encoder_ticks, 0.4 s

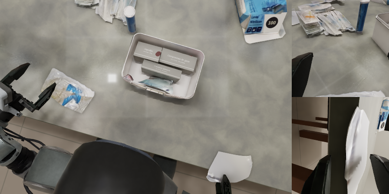R joints 41 -43 6 28 -71 -25 -65, 27 -302 3, 89 21 -40, 39 8 92, 40. L joints 11 18 79 -41 -23 51 -82, 158 289 172, 91 -32 -25, -32 -95 3, 82. Camera 157 4 695, 7 2 -100, 31 -95 0
2510,1554,2120,2368,1236,1769,1304,40,2170,2256,2942,1580,1791,2626,1120,82

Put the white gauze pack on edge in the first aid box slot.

2512,1553,2119,2365,1244,1774,1296,40,2170,2256,2942,1580,1791,2626,1120,82
